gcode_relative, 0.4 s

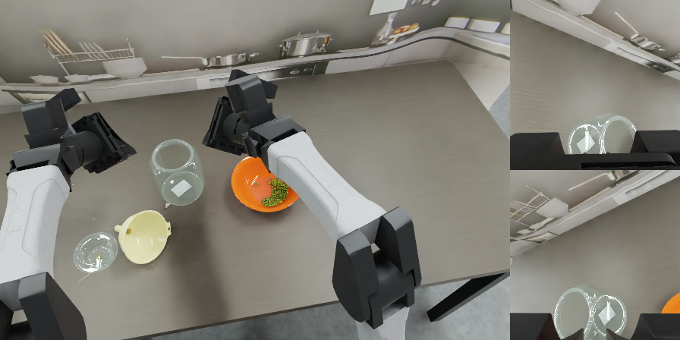R 518 8 198, 72 38 -59, -2 -83 -56, 25. L 524 183 192, 72 -35 -60, 1 -86 52, 23. Camera -1 2 824, 57 -10 -82, -17 -99 0

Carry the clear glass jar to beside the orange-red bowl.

T1 G91 G1 X3.1 Y11.4 Z-6.1 A-0.3 B-0.2 C-0.6 S24.6
T2 G91 G1 X6.6 Y-7.9 Z-7.2 A-0.9 B-0.1 C1.4 S22.2
